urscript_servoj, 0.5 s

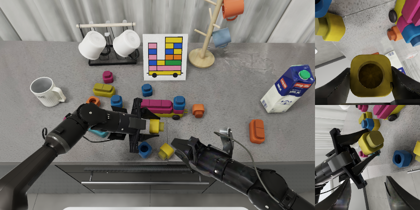R joints 44 51 -42 14 21 70, 195 -64 188, 57 72 -41, -17 -38 -91, 47. L joints -28 85 -66 -54 51 -77, 283 7 139, 18 -78 -60, 94 -4 33, 41. Camera -3 5 697, 55 -1 -84, 0 -100 1
servoj([0.7741, 0.8892, -0.7416, 0.2456, 0.3650, 1.2170]) # right
rq_move(133) # right
servoj([-0.4898, 1.4906, -1.1548, -0.9505, 0.8906, -1.3440]) # left
rq_move(148) # left

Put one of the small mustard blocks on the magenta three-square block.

rq_move(134) # right
servoj([-0.5016, 1.3869, -0.9397, -1.2866, 0.9080, -1.5098]) # left
rq_move(255) # left
